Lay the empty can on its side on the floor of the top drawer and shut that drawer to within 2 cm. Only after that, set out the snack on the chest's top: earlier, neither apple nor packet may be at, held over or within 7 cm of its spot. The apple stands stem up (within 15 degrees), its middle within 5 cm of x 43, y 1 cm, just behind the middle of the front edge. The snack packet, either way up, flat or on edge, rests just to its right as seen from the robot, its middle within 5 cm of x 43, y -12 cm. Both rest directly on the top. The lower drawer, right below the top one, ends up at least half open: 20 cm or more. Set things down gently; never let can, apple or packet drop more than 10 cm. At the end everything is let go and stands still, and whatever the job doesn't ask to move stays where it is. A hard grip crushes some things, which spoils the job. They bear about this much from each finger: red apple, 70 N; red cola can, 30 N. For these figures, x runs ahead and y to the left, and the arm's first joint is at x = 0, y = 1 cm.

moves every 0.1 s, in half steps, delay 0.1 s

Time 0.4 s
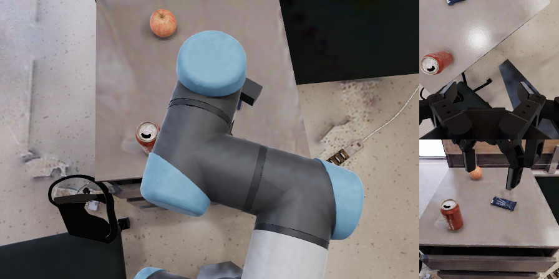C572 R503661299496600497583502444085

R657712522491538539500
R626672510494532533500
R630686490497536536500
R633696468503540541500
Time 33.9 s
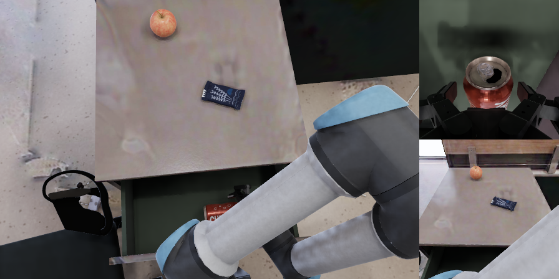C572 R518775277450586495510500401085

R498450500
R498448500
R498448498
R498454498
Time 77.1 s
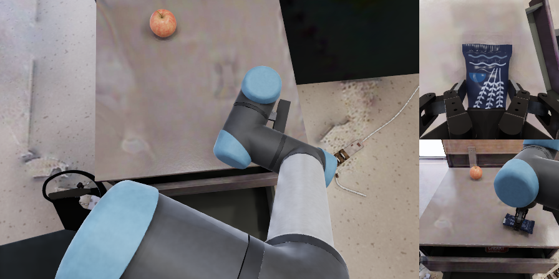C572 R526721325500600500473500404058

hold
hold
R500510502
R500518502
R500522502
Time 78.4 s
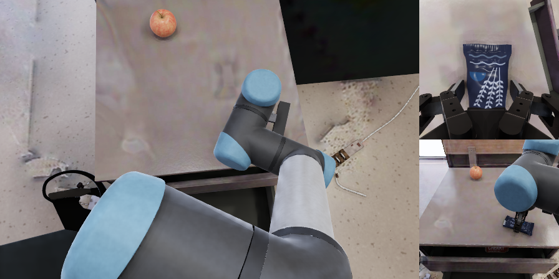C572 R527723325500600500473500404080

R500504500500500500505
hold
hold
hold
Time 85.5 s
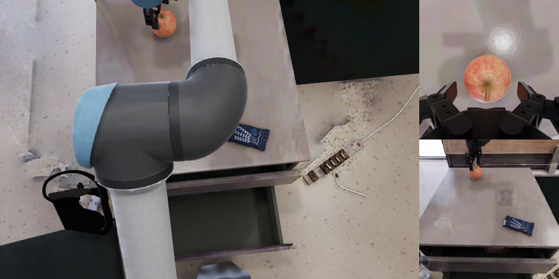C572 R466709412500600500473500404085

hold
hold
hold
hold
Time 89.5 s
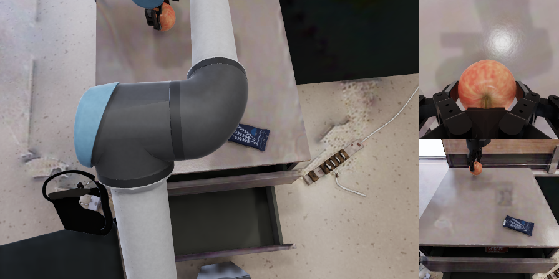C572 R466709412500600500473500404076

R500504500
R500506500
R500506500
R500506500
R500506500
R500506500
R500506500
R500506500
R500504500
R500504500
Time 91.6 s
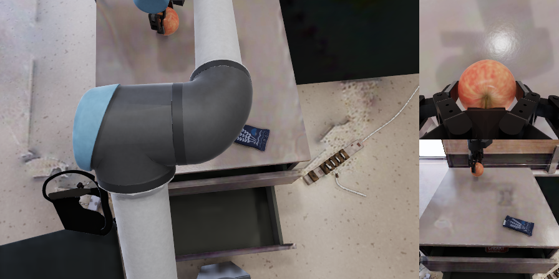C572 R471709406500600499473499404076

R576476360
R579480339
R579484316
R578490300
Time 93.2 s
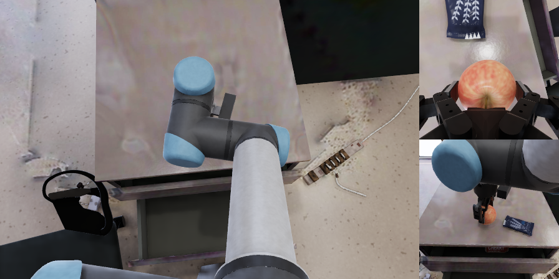C572 R494713323500600499473499404076

R501504478
R500500488
R501500492
R501500494
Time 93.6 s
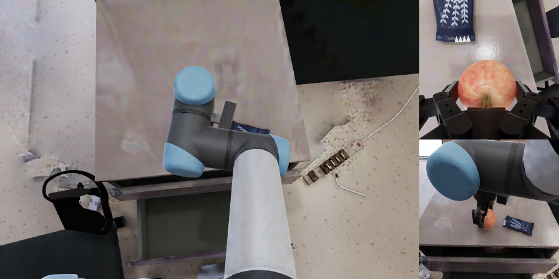C572 R494714320500600499473499404076

R500500496
hold
hold
R500508500
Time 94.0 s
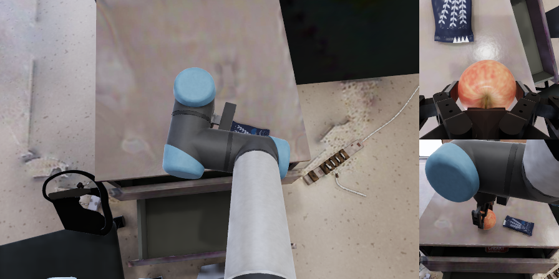C572 R494714320500600499473500404076

R500516500
R500520500
R500522500
R500518500
R500514500
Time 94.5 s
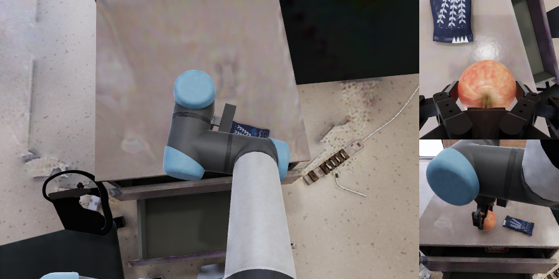C572 R494716320500600500473500404076

R500510500500500500514
R500508500500500500509
R500506500500500500509
R500504500500500500509
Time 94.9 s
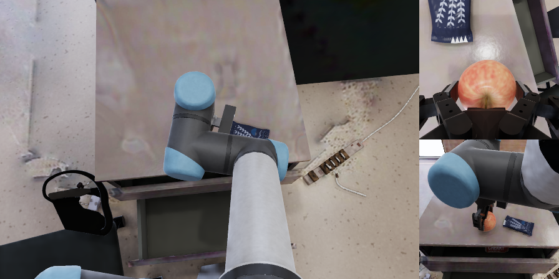C572 R495717320500600500473500404079

R500502500500500500506
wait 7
R500486500
R500474500
R500464500
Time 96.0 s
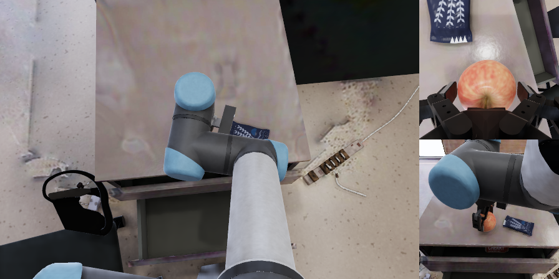C572 R494717319500600500473500404085

R500454502
R500450504
R499446506
R501446506
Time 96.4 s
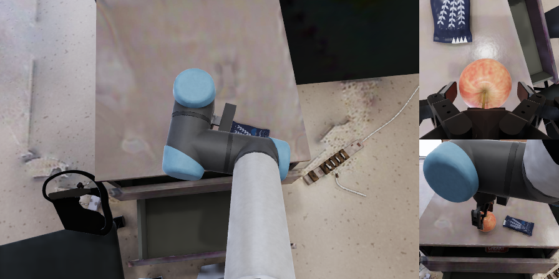C572 R494712319500600499473499404085

R501448506
R501446506
R500446504
R500446504
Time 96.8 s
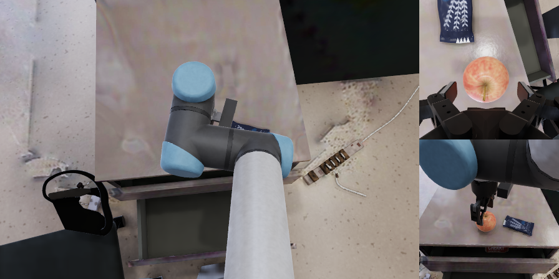C572 R494706319500600499473499404085

R500444504
R499444506
R499444506
R499452506
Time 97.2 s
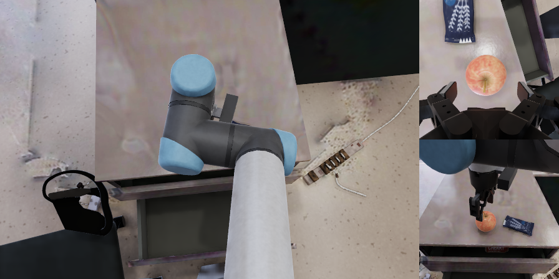C572 R494700319500600499473499404085

R500464504
R500476504
R500484504
R500488504
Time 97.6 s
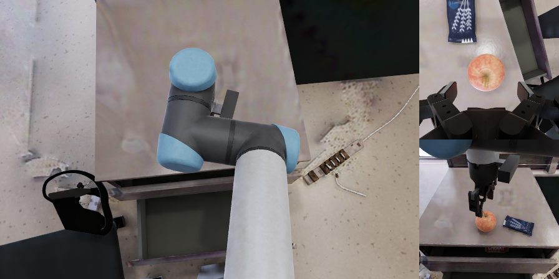C572 R494697319500600499473499404085

R499492506
R500492504
R500496504
hold
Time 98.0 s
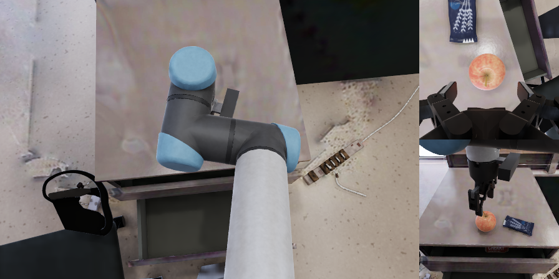C572 R495696320500600500473500404085

hold
hold
hold
hold
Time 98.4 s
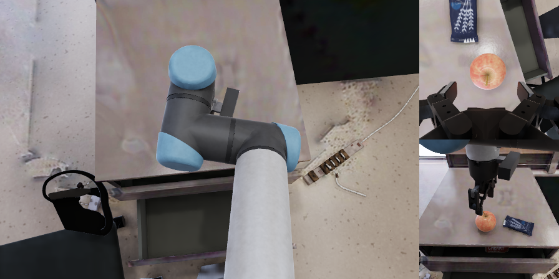C572 R494696320500600500473500404085

hold
hold
hold
hold
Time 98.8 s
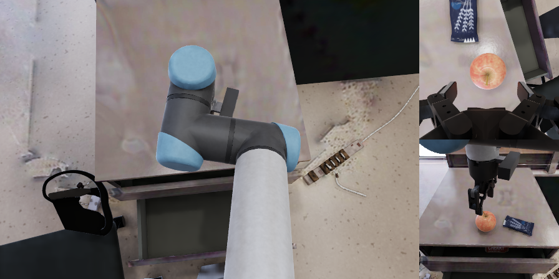C572 R494695320500600500473500404085

hold
hold
hold
hold
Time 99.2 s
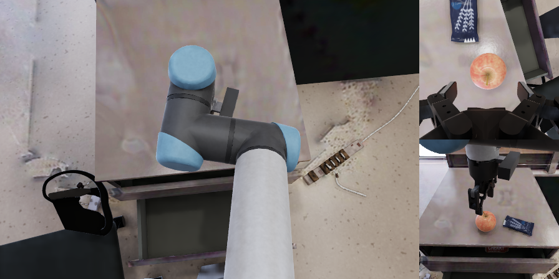C572 R494695320500600500473500404085

done
